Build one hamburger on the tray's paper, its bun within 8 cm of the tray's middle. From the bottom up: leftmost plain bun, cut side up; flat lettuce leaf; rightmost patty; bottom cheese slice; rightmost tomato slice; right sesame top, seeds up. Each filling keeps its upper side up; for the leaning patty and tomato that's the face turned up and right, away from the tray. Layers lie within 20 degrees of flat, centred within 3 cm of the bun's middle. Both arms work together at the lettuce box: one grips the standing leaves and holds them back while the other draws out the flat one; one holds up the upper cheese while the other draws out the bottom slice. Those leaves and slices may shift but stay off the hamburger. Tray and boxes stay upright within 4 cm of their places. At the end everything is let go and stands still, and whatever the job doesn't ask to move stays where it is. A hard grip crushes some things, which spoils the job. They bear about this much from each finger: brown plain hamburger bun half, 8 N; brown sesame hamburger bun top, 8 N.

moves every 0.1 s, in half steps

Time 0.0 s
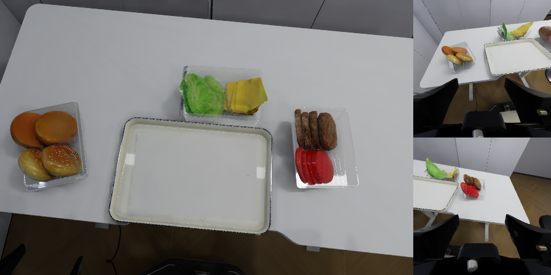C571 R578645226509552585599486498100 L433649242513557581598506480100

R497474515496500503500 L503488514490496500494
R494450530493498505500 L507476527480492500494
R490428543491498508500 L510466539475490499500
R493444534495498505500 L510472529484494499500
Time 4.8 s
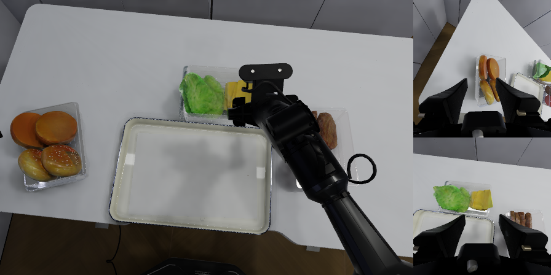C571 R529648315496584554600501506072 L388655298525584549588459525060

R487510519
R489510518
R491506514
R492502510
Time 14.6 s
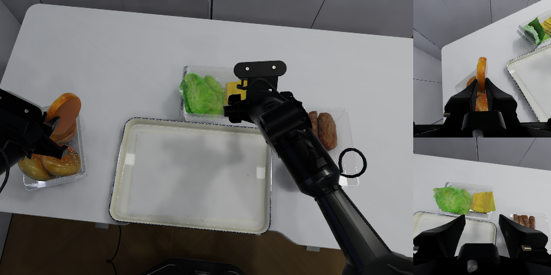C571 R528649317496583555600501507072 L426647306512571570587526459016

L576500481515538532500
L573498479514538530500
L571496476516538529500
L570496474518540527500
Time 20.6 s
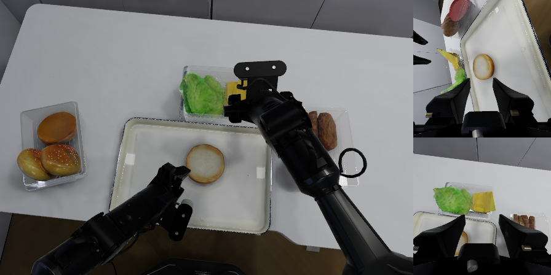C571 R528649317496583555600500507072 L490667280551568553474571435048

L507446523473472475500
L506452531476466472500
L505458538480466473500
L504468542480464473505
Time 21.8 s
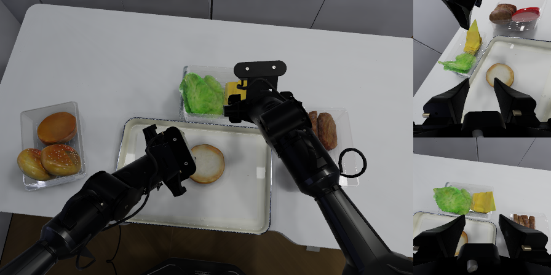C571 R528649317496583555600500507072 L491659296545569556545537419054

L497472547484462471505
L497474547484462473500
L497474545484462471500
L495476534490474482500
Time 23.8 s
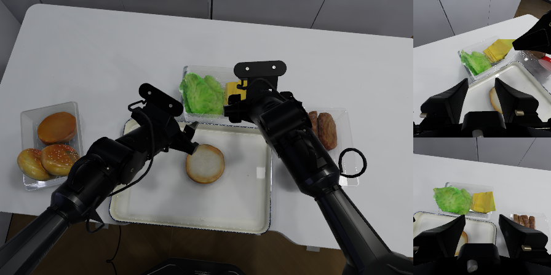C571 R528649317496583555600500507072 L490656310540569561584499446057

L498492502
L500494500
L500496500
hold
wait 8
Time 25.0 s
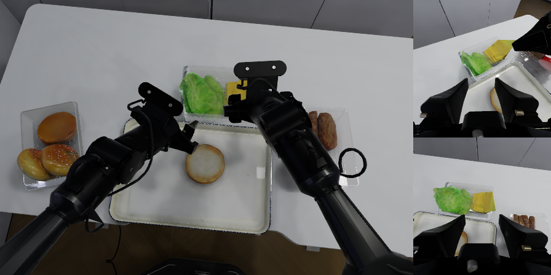C571 R528649317496583555600500507072 L490655311540569561584500446057

R515504503504508511484
R530510508507516523484
R543512512509522533478
R547506511512526538485
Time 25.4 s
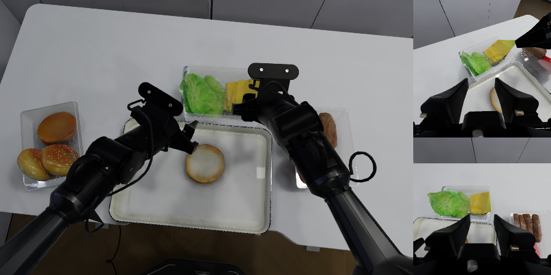C571 R532653319492581558599511499047 L490655311540569561584500446057

R541504512514524538481
R536506515513522534487
R521514522509514525490
R510522529505510517495
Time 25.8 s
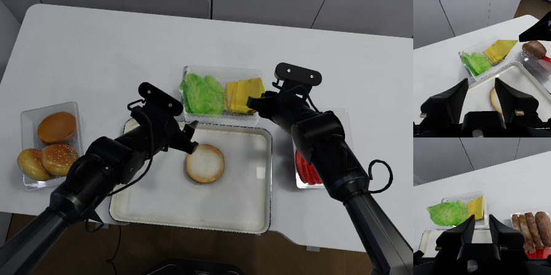C571 R537655322485575564596527490029 L490655311540569561584500446057

R502528530504504509500
R497538527
R499534525
R500518518
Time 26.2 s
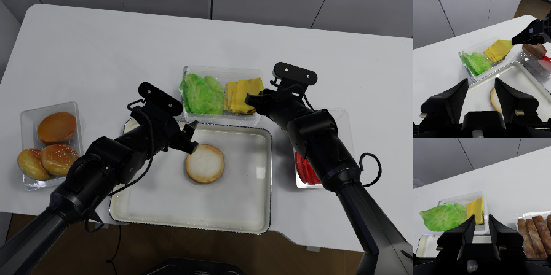C571 R537661326485575564595529489028 L490655311540569561584500446057

R499510516
R501508516
R501510516
R501510516
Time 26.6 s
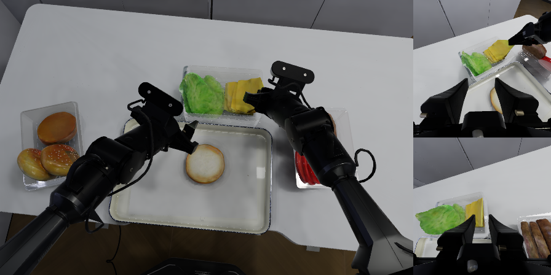C571 R536663328484575565595529489028 L490655311540569561584500446057

R501510516
R501510516
R500506512
R502502510
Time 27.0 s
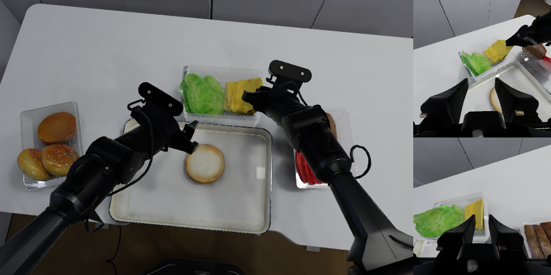C571 R536665329485575564595529489028 L490655311540569561584500446057

R503500505
R503498505
R503498504
R505498503
R503498504
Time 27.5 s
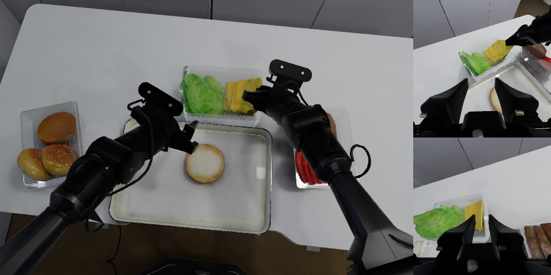C571 R536664330484575565595530489028 L490655311540569561584500446057

hold
hold
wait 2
R500500500500500500495
R500500500500500500495
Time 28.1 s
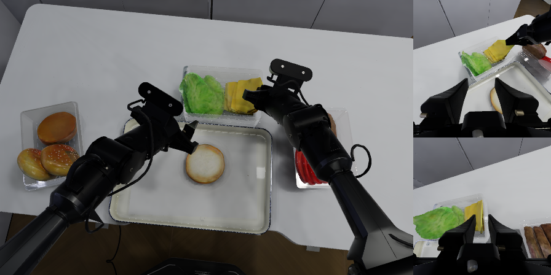C571 R536664330484574565595530489025 L490655311540569561584500446057

R500500500500500500494
R500500500500500500494
R500500500500500500494
R500500500500500500494
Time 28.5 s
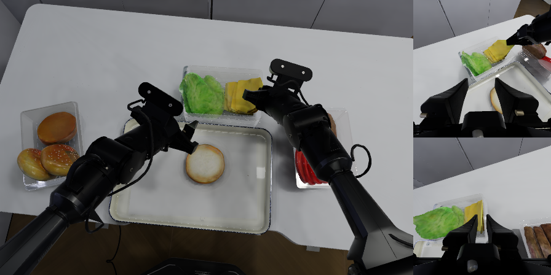C571 R536664330484574565595530489018 L490655311540569561584500446057

R502500500500500500494
hold
hold
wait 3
R500500498500500500495
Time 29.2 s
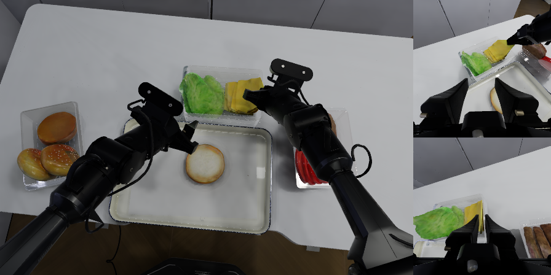C571 R536664330484574565595530489012 L490655311540569561584500446057

R500500498500500500495
R500500500500500500495
R500500498498500500495
R500502498498500500495
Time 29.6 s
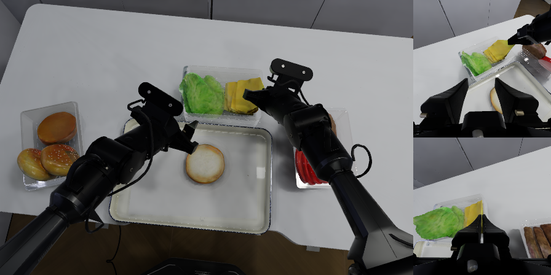C571 R536664330484574565595530489002 L490655311540569561584500446057

hold
hold
hold
R498486498500500498507
R496470499
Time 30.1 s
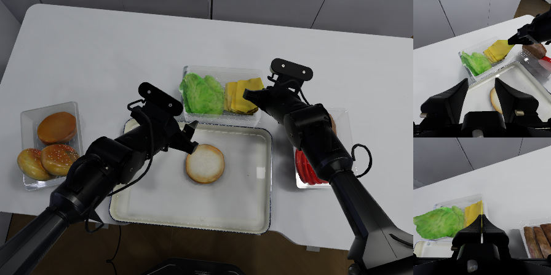C571 R536664330484575565595530489001 L490655311540569561584500446057

R493448497
R493430495
R495414493
R496402491
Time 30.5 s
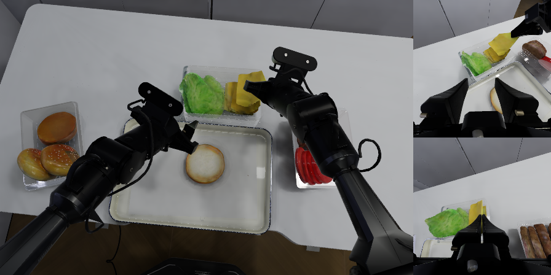C571 R536655331485575564595529488001 L490655311540569561584500446057

R496426491
R524448489504496501500
R553462489506492501500
R547472493506494499500
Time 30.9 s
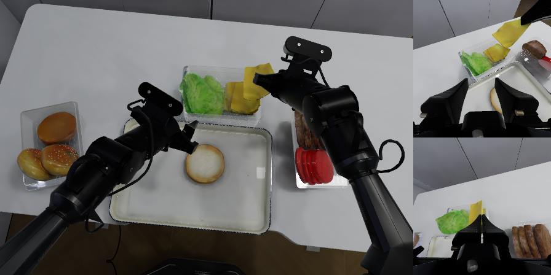C571 R540646330483574565595530491001 L490655311540569561584500446057

R558480494508494500500 L528494509498496500505
R566488495510490500500 L555490518498492500505
R575490495510490500500 L569490521496490503500
R581488498512490500500 L574500522495490505500
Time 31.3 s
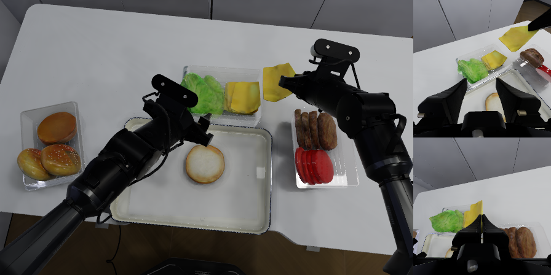C571 R552646329480572566595530496001 L498652314538568563586500449061

R581486496514488499500 L576504522491490506500
R577486497514488499500 L571504520491490506500
R577486497514488499500 L562510526490486502505
R579486496514488499500 L555518532489484498505
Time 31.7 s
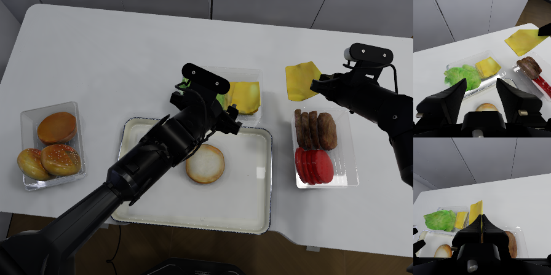C571 R566645329475568569595530504001 L510651319534570563589498454065

R576488495512490498500 L548522535489484498500
R547490493508492498500 L543530542486480493500
R517494493502494500500 L540534545486480491500
R496500493 L533534542486480491500
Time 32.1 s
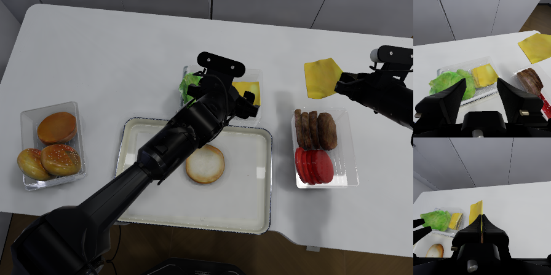C571 R574644329474565571595529509001 L517654326531571563593491464066

R492500491 L520528527489486494500
R495500493 L516526519489488494500
R495498495 L516522517491488494500
R495498495 L514520520491488494500
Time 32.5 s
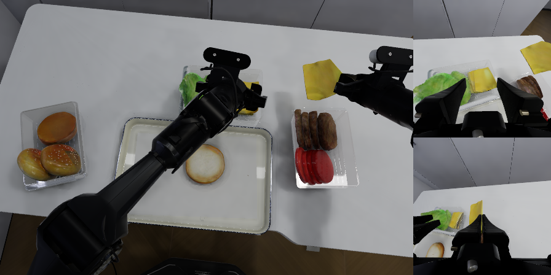C571 R574644329473565571595529509001 L521656330531572562594486470066

R497498496 L512522518491490496500
R497498496 L507522515491492498500
L505520515491492498500
L505518515493492497500
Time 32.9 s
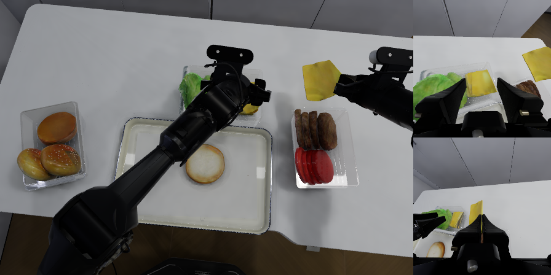C571 R574644328473565571595530510001 L523658333531573561595482473066

L505518513493490497500
L502518512493492497500
L499516506494494499500
L496514503494496501500
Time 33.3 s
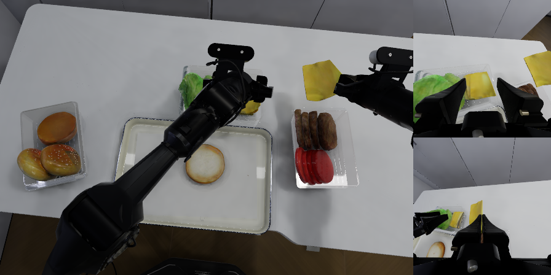C571 R574644328473565571595530510001 L524659334531573561595480476066

L496512501
L496512501
L496512501
L496512501
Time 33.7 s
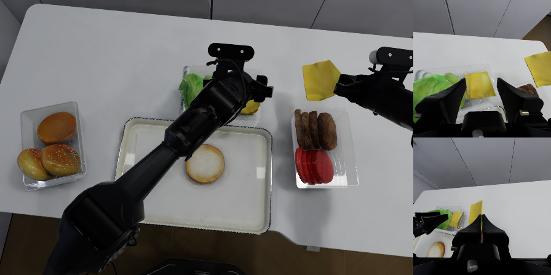C571 R574644328472565571595530510001 L524659335530574560595480477066

L496510501
L496506501
hold
hold
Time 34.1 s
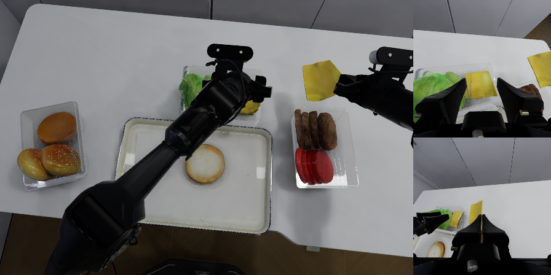C571 R574644328472565571595530510001 L524660335529575560596480478066

hold
hold
L508510509499494486490
L514520518496486470490
L519530525494482460486
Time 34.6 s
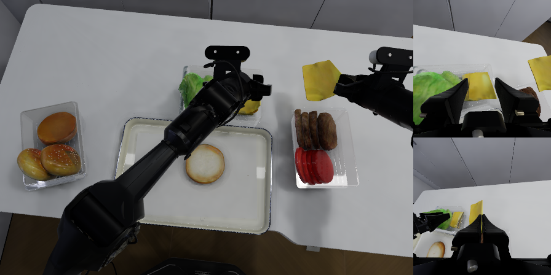C571 R573644328472565571595530510001 L525662336533573560594472483055

L522532528495480456490
L521532524496482460489
L520532520495484464493
L515530513498490478500
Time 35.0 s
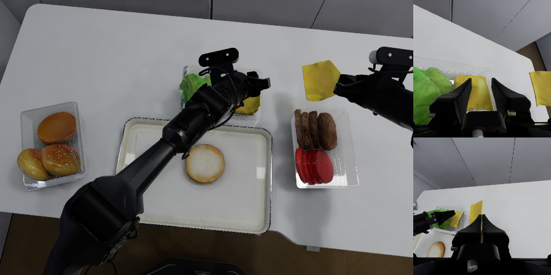C571 R573644328472565571595530510001 L527667339540568562589454493042

L509528506500496488500
L505518503
L502516502
L502516502
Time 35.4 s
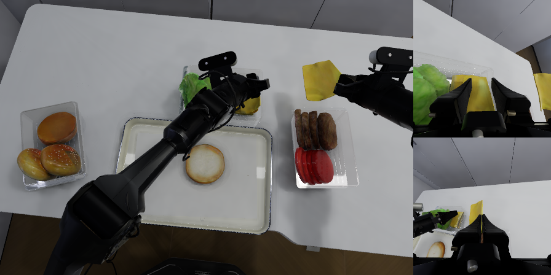C571 R573644328472565571595530510001 L528671340542567562586449496042

L502518502
L502520502
L502522502
L502522500
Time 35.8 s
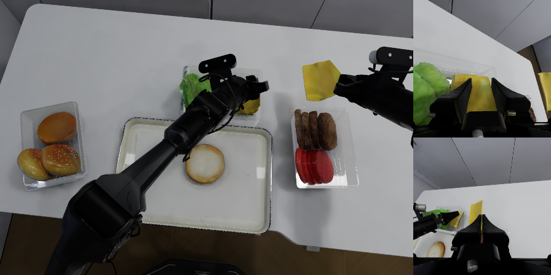C571 R573644328472565571595530510001 L528673340542566562586449496042

L502516500
L502510500
L502506500
L502504500
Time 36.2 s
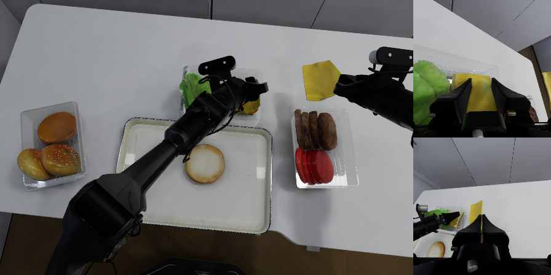C571 R573644328472565571595530510001 L528675340542566562586449496042

hold
hold
hold
hold
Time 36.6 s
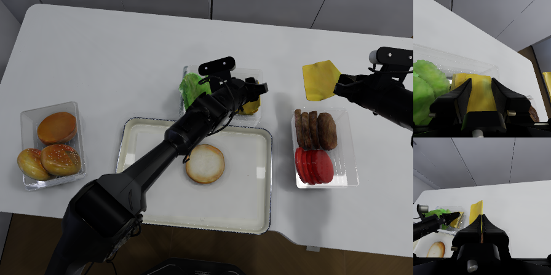C571 R573644328472565571595530510001 L528675340542566562586449496042

hold
hold
L502502500499500496500
L502504500500498492500
L502502500500498500509
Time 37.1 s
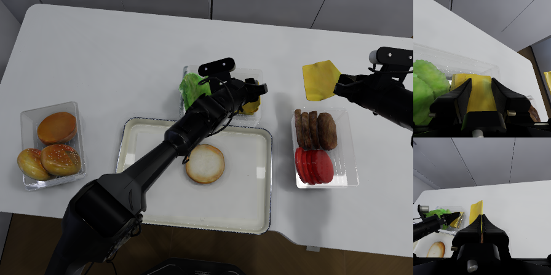C571 R573644328472565571595530510001 L529675340543565563585448495043

L498500500500498510509
L493500497499498516509
L491502498498498519505
L495500497499500516506
